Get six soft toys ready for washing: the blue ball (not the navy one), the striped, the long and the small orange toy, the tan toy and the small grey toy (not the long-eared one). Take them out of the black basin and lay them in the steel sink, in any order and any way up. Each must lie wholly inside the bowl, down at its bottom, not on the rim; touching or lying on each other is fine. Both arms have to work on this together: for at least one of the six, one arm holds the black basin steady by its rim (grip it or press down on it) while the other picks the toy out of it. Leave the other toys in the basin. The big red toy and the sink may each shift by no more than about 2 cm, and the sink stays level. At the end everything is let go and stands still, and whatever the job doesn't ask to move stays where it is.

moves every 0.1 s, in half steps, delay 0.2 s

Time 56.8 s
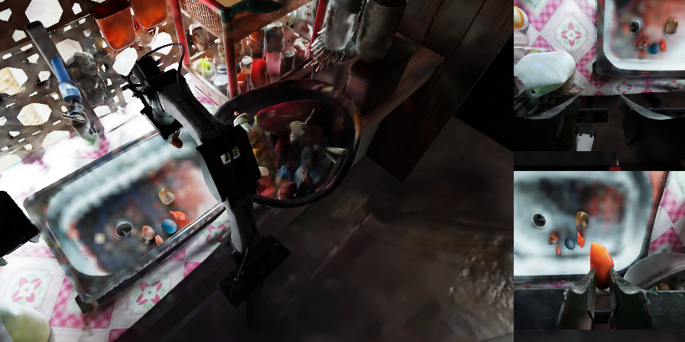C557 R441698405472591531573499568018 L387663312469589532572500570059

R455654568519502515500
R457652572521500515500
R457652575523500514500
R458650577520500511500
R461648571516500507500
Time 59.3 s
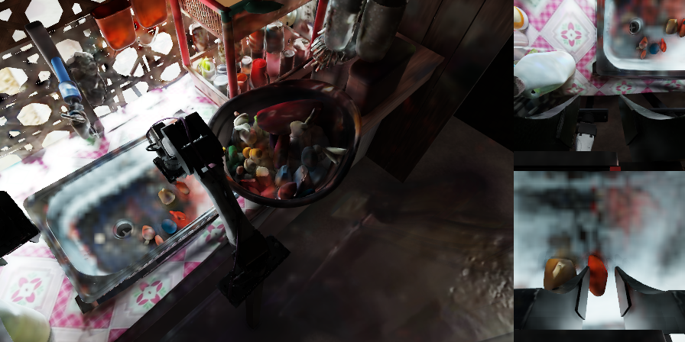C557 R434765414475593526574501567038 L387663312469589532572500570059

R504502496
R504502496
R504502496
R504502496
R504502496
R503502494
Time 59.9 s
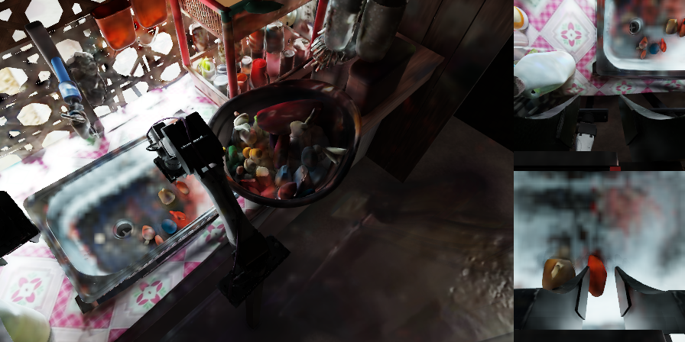C557 R434765414475593526574501567038 L387663312469589532572500570059

R504486496
R506470494
R506424491
R504378490501500501500
R500326494507500507500
R493290501514500511500
R494284497514500514500
R499294490511500511500
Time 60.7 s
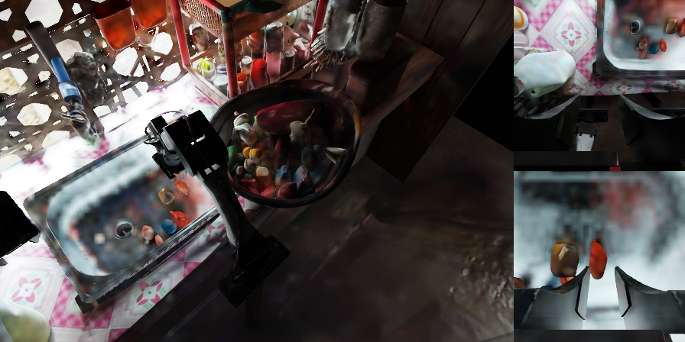C557 R435749413475593526574501567038 L387663312469589532572500570059

R507302482509504511500
R514304477509508511500
R534304469507520513500
R549306464507532515500
R583320455507552518500
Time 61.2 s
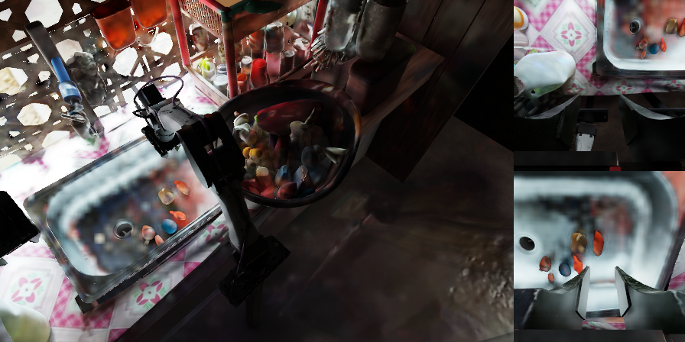C557 R435716412470589533574500567038 L387663312469589532572500570059

R608334450506568520500
R631366444504582521500
R644400437502592521500
R651444432496598521500
R651470432495600520500
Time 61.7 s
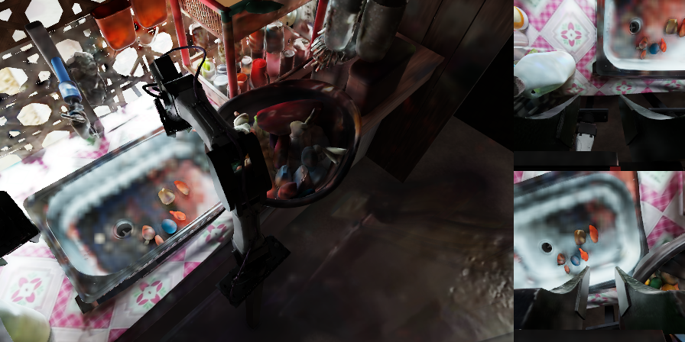C557 R455688406476584549594506535038 L387663312469589532572500570059

R648488435496600521500
R645496438497600523500
R635500442499594521500
R625500447503588520500
R590498457504568516500
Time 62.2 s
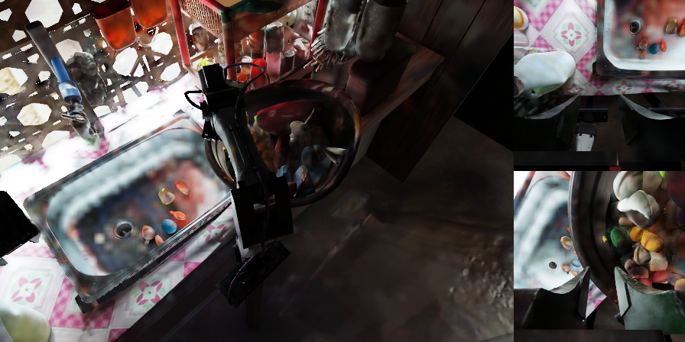C557 R485687396500585553595516474038 L387663312469589532572500570059

R562496463504550513500
R528490477506530508500
R510490482504518507500
R503488486504512504500
R501486484506508503500
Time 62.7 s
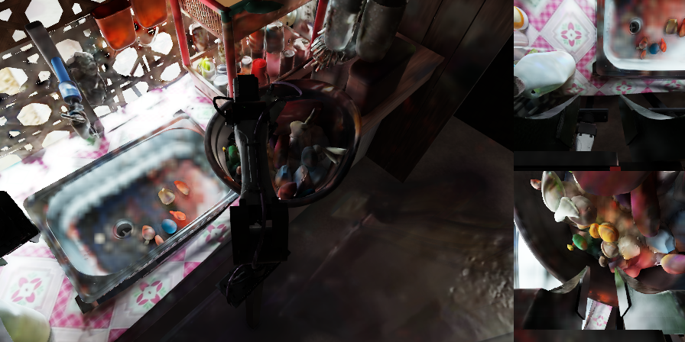C557 R498689392511586550582520447038 L387663312469589532572500570059

R503486486506508503500
R503486486506506503500
R501488487506506503500
R503494491
R501500496
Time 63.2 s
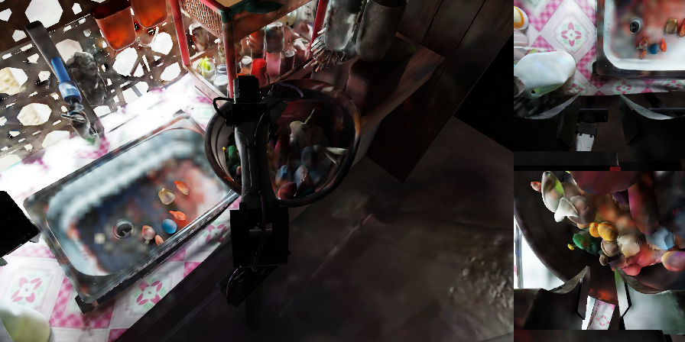C557 R498687391511585552581523445038 L387663312469589532572500570059

hold
hold
hold
hold
R501520507490500499500
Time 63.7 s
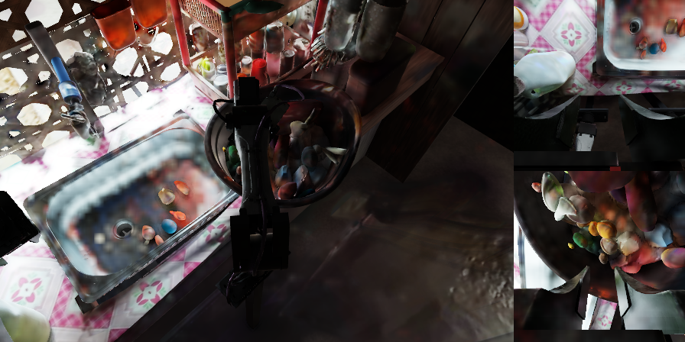C557 R498687390512585552580523444038 L387663312469589532572500570059

R503538511482502499500
R503578517465502499500
R500608520452500498500
R497604514455500498500
R497586509462500499500
R497560503473500499500
R497548503479498499500
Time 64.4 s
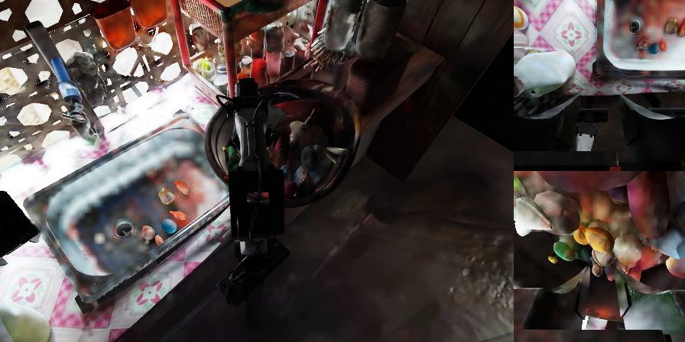C557 R499704393514595527579506439038 L387663312469589532572500570059

R497532503486498500500
R497520503492498500500
R497512503
R497510503
R497510503
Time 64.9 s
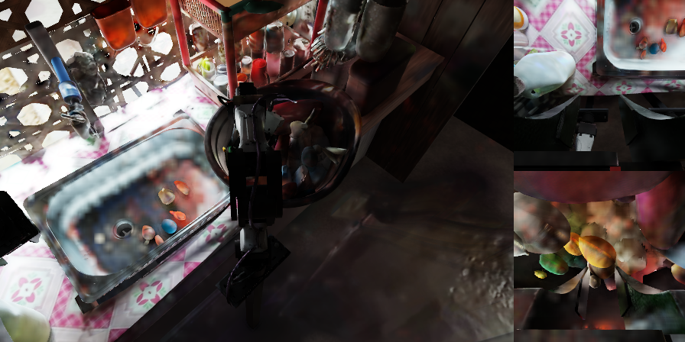C557 R499709392514597520579501439038 L387663312469589532572500570059

R497510503
R497508503
R497506503
R497502503
hold
hold
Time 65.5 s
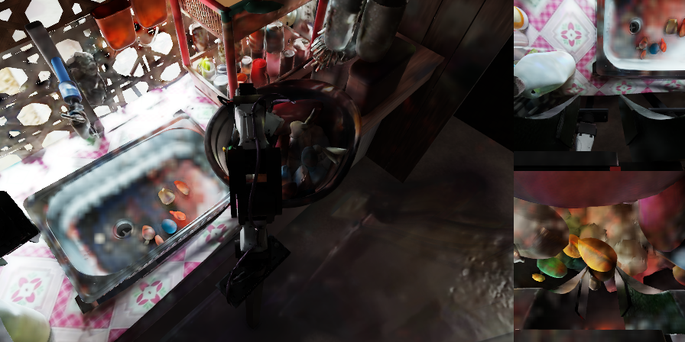C557 R499710392514597518579500439038 L387663312469589532572500570059

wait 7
R499498501500500500494
R499498501500500500494
R499498501500500500488
R500496503500500500488
R500496503500500500488
R500496503500500500488
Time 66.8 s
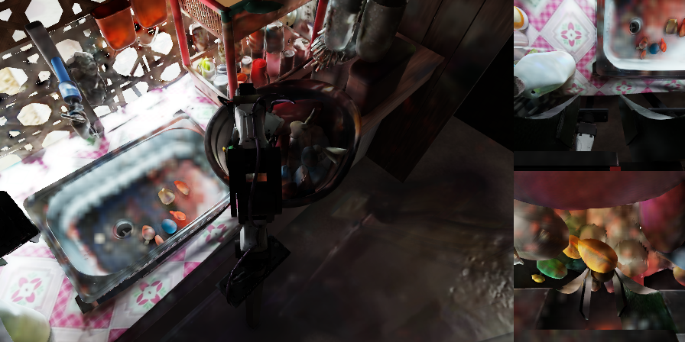C557 R499711392515597518579499439029 L387663312469589532572500570059

R500496500500500500494
R500498500500500500494
R500498500500500500494
R500498500500500500504
hold
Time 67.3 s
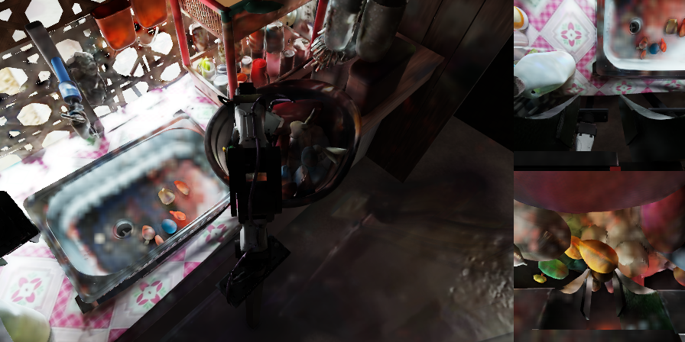C557 R499710393514597518579500439029 L387663312469589532572500570059

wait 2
R499484499507500501500
R497470497516500501500
R494434494531498503500
R491398492544496504500
R489370486555496504500
R486364483558494504500
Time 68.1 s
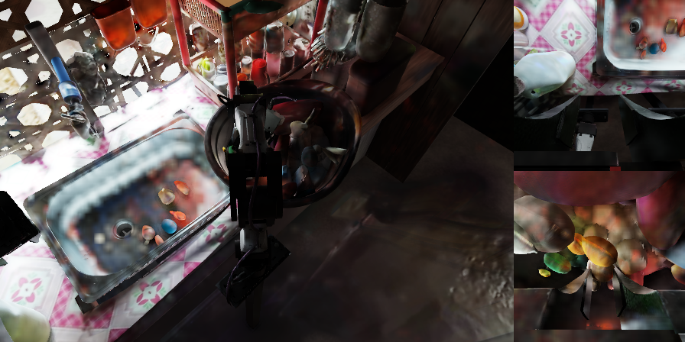C557 R499703393514595529579507439029 L387663312469589532572500570059

R459366488554482505500
R435368492548472505500
R388412494528450500500
R357454491513436496500
R342502490497428489500
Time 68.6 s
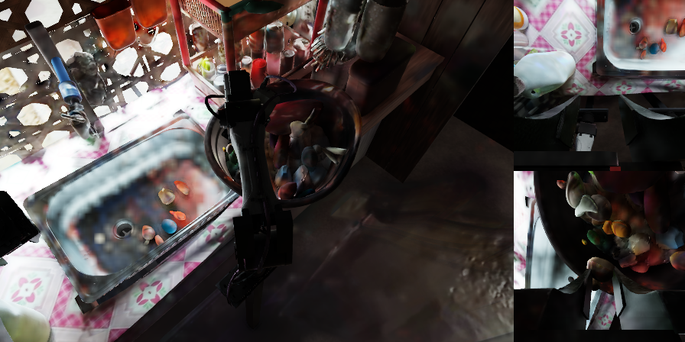C557 R488678393503579561586529458029 L387663312469589532572500570059

R343532494490426485500
R352560500487428485500
R356572501490428487500
R370594510491434492500
R380610514493438496500
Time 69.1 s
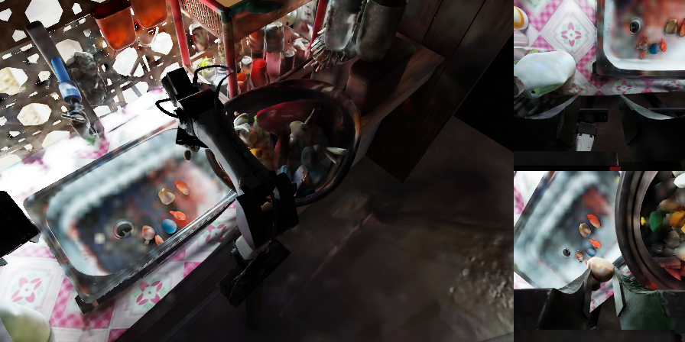C557 R457686390483586547598517504029 L387663312469589532572500570059

R408634516493448496500
R431658510489456494500
R456670507489466494500
R468672510490474496500
R483672511491482497500
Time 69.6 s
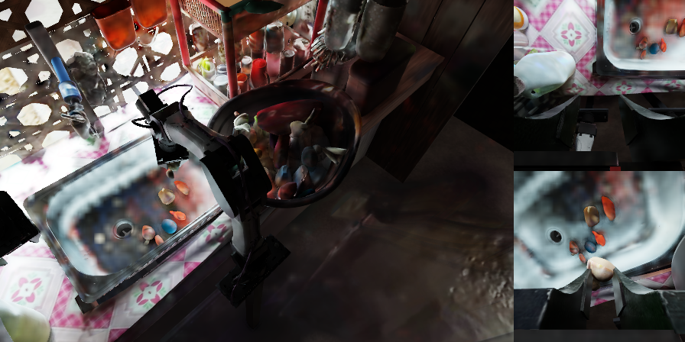C557 R442714391479593530594511532029 L387663312469589532572500570059

R493670513493488496500
R500668511490492496500
R501664510487494493500
R500636508487496493500
R500608506487498493500
